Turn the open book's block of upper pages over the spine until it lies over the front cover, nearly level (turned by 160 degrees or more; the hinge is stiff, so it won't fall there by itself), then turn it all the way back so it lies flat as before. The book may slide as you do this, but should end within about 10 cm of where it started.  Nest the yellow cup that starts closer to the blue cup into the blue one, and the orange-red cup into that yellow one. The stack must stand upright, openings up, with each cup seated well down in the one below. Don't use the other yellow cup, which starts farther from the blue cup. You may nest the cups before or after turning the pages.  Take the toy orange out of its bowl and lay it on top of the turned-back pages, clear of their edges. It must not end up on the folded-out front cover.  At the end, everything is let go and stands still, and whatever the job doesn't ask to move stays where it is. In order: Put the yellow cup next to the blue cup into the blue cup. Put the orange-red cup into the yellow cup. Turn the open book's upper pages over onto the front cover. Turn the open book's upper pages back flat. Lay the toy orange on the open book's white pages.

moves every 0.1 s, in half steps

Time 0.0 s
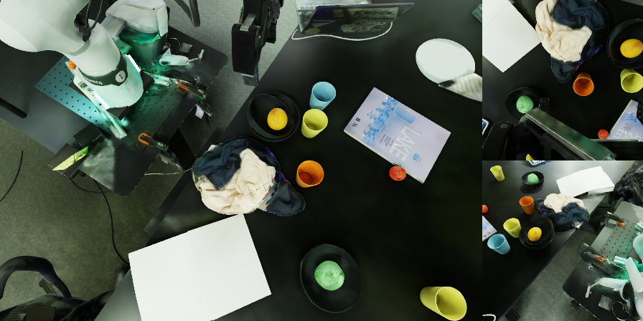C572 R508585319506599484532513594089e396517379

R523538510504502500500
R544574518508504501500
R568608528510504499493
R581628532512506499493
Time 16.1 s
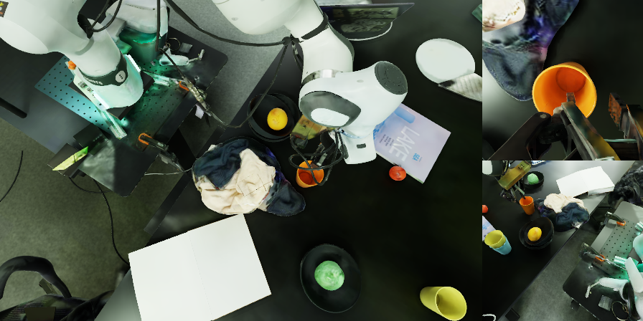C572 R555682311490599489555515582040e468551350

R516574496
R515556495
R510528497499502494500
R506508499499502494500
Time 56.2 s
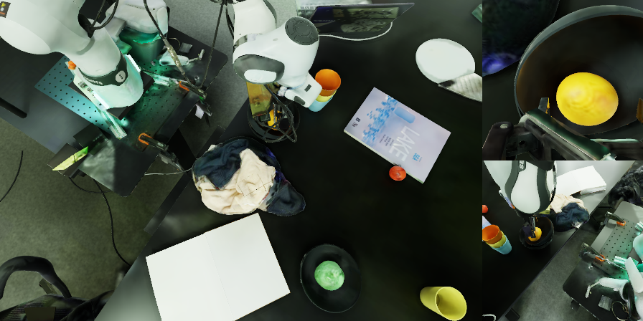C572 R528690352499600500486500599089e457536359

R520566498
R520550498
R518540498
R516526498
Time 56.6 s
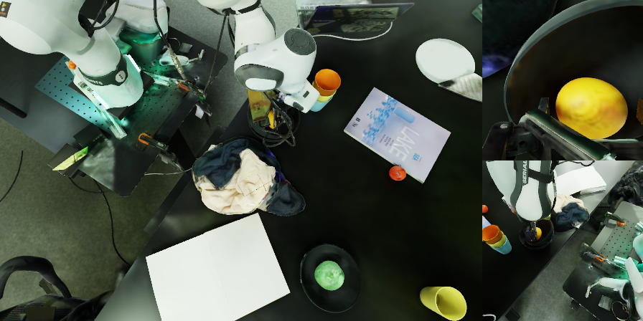C572 R529696352498600500486499599089e461540358

R512518497
R510512497
R510510499
R508508499
R506508499
R506508499500500498460
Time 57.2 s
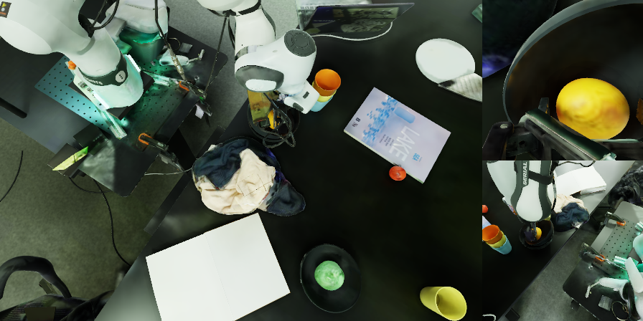C572 R529697352498600500486500599087e462541358

R506508499500500498460
R506508499500500498460
R506508499500500498470
R506510499500500498477
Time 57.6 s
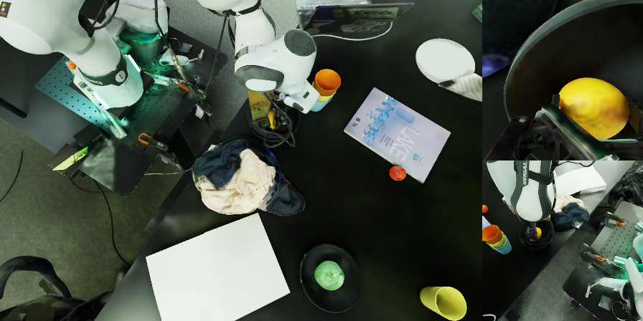C572 R529697352499600500486500599068e462541358

R506510499500500498477
R506510499500500498477
R504510498
R504510500
R502510500
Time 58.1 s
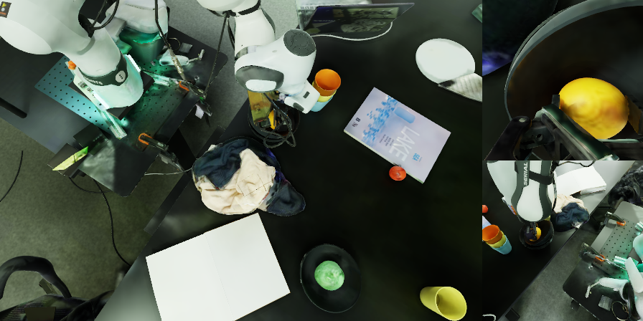C572 R530697351500600500486500599068e462541358

R502510500
R502510500
R500510500
R500508500
R500508500
R500508500
R500508500
R500482500
R500456500
R500414500
R498372502
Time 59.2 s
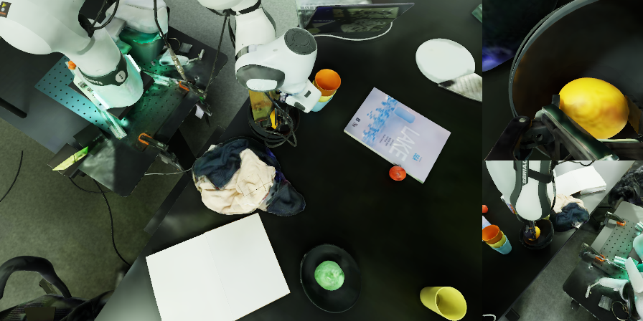C572 R531694351501600500486500599068e460539358

R490336501
R482314500
R448326477
R416346456
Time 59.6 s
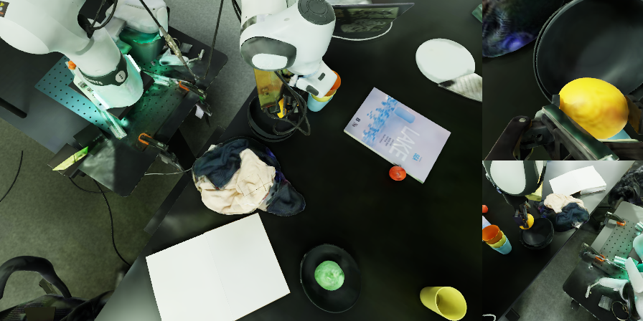C572 R533673348501600499488501599068e448530360

R382396429
R362438413504496504490
R352468406504496502490
R352482404504496502490
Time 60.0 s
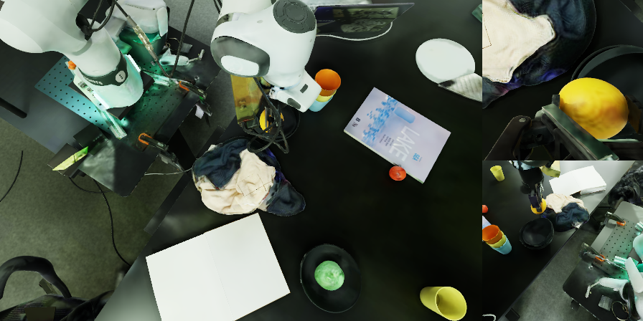C572 R517666333499600499488501599068e435523360

R360486406
R368484407504496498490
R372484408504496496490
R374482408504496496490
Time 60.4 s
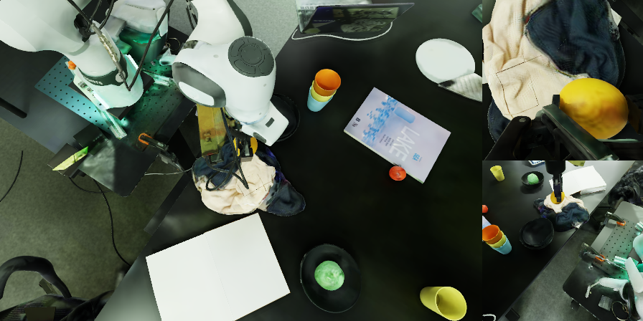C572 R499667316498600499488501599068e429521357

R378484408502496496490
R380484406502496496490
R386486405503494494490
R391486401503494494490
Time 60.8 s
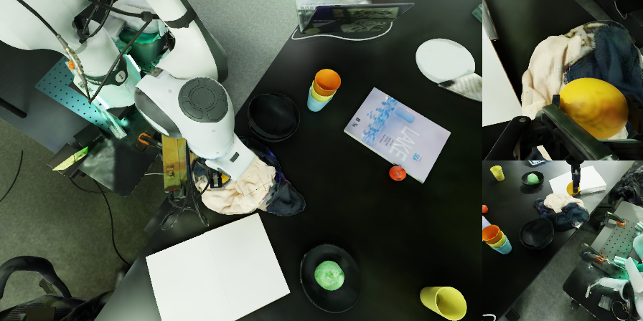C572 R482668298498600499488501599068e424521354

R399488398503496494490
R407490395502496496490
R420494386502496496490
R431498377502496496490
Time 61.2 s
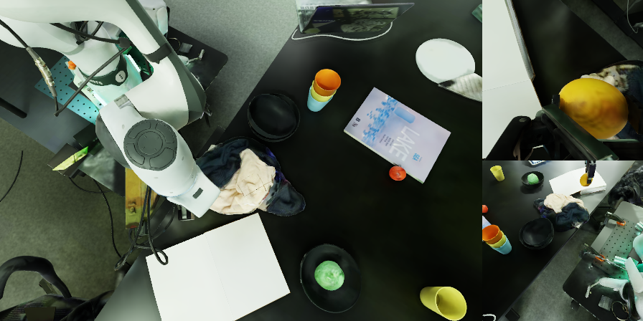C572 R467667280498600498488501599068e421521350

R446504366504496496490
R455508359504494498490
R476512355506494499490
R492512353508494499490
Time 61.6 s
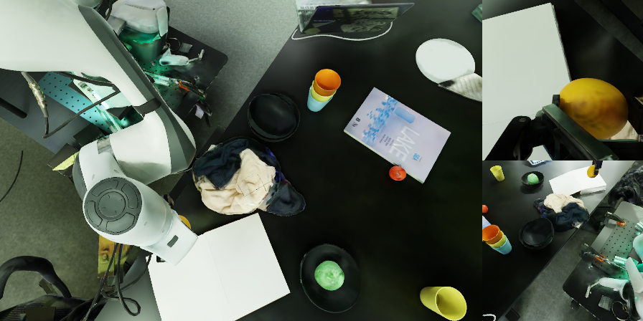C572 R458668259499600497488503599068e425526340

R512512348508496499490
R525512346508496497490
R534522349508496497490
R538534353508496497490
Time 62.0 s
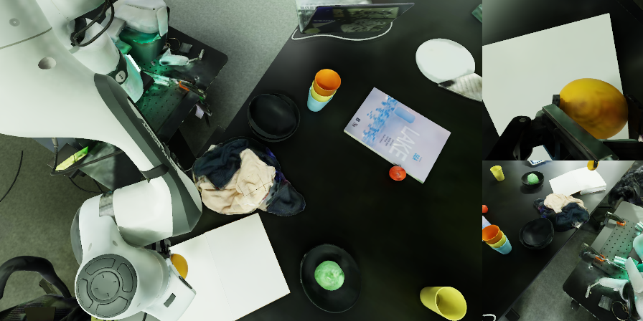C572 R458671236497600497488503599068e431535327

R535572389509494495490
R533606423509494495490
R528606460509496493490
R524590480507496493490
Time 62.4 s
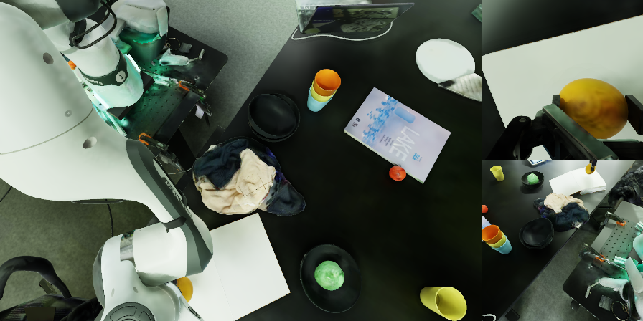C572 R459685225496600499488500599068e436548316

R525554486503496492490
R523524490503496490490
R523504494503496490490
R520508500503498490490
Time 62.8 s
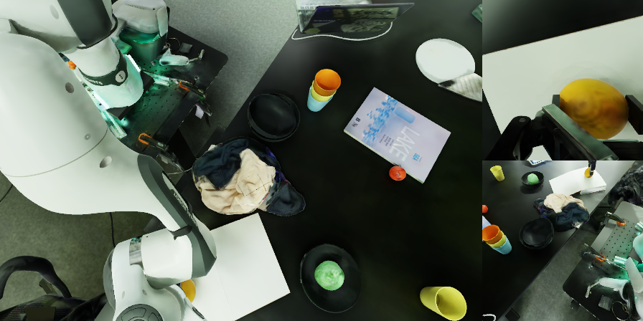C572 R460690223496600499487500599068e437552313

R520508502503498490490
R520508502503498490490
R518508502503498492490
R518506502503498492490
R520506502503496492490
R520506502503496492490
R518506502503496492490
R518508504503498492490
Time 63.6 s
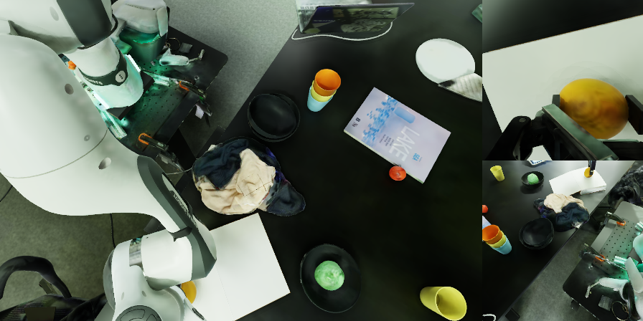C572 R461690223497600499487500599068e437552312

R516508503503498492490
R516506505503498492490
R516506505503498494490
R516506505503498494490
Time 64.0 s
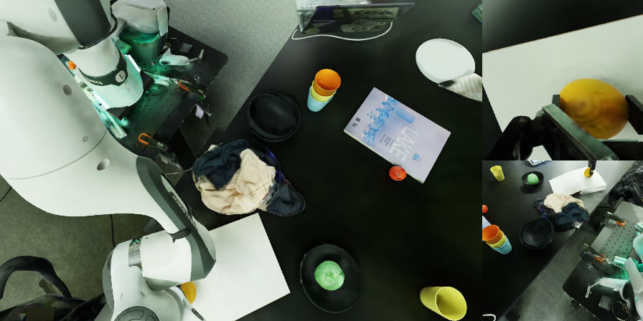C572 R461690223497600499487500599068e437552312

R516506505503498494490
R516506505503498494490
R516506505503498494490
R516506505503498494490
R516506505503498494490
R508504503503498494490
R502502502503498494490
R502502502503498494521
R502502502503498494521
R502502502503498494521
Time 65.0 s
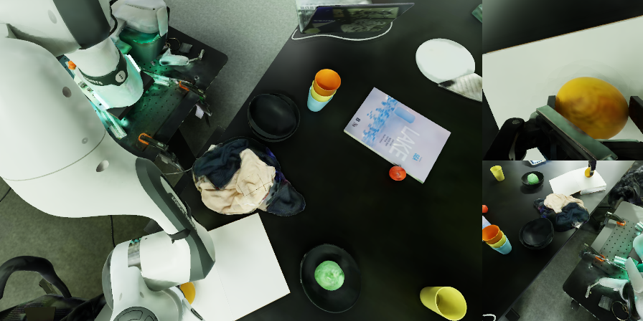C572 R460691223497600500487500599080e436553312

R504498500503498494513
R508488499501498494500
R512482499501498494500
R510458499
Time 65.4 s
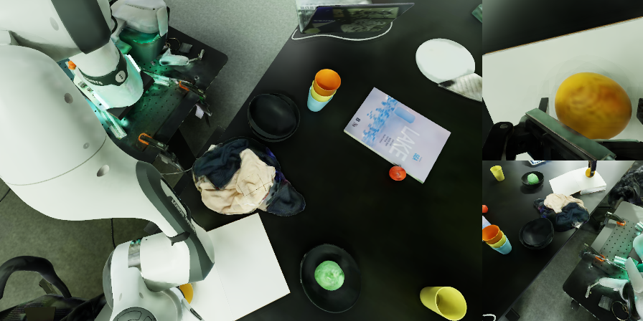C572 R460692223499600500486500599089e436553311

R506438503
R501406508
R499380514
R494374520
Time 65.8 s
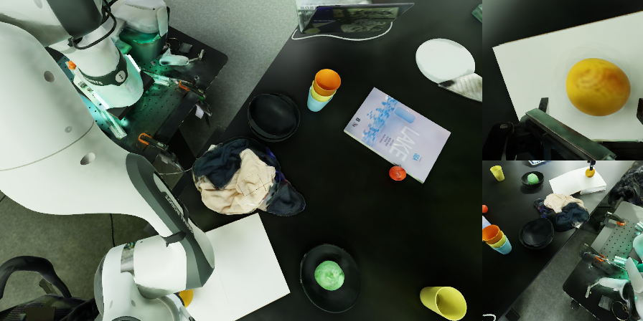C572 R463682220501600498486502599089e435549314

R488380523
R481408526506500505500
R477436528505500507500
R477466530505500507500
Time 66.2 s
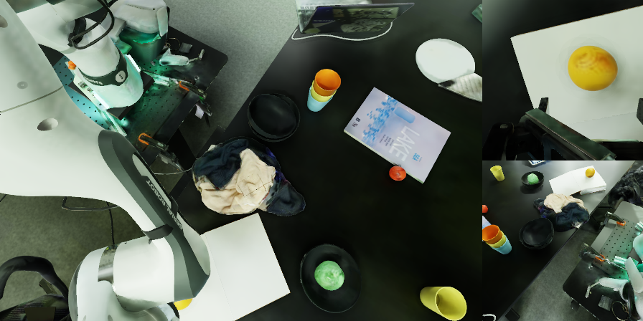C572 R463668220503600499486502599089e432543318

R477484528503500506500
R479492526503500506500
R480494524503500506500
R480492522503500506500
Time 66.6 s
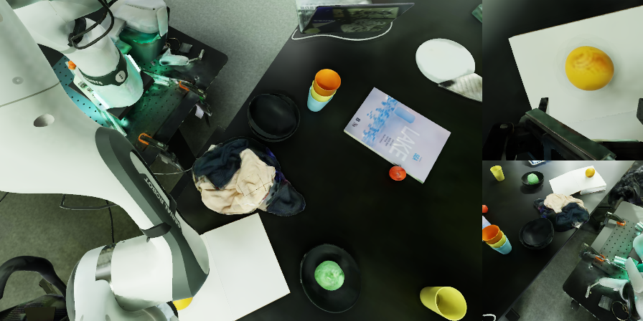C572 R463668221503600499486501599089e432542319

R482490522503500506500
R484490521501500506500
R489490515
R495492512
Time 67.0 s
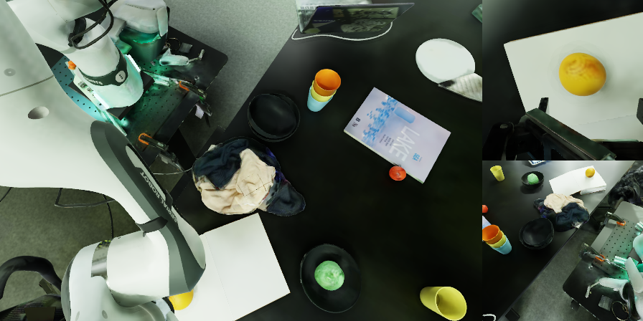C572 R461667223500600500485500599089e431541320

R499496506
hold
R502502498
R502504496
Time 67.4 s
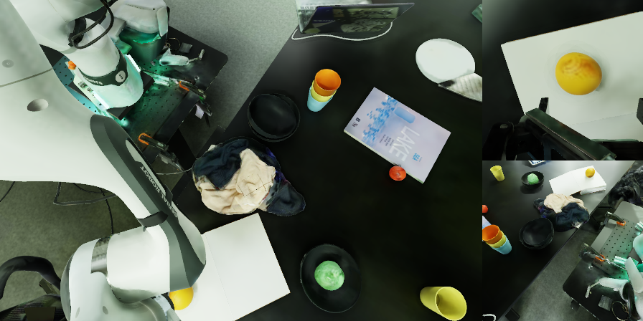C572 R461666224500600500486500599089e431540321

R500504496
R500504496
R500504496
R500504496
R502504496
R502504496
R502504496
R502504496
R502504496
R503502494
R503502494
R503500494
R503500494
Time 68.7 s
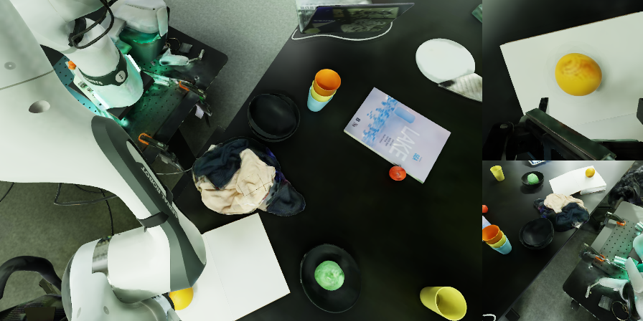C572 R461667224500600500486500599089e431540321

R503500494
hold
hold
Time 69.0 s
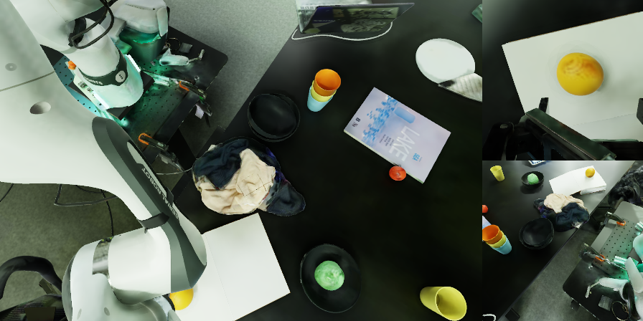C572 R461667223500600500486500599089e431540321

done
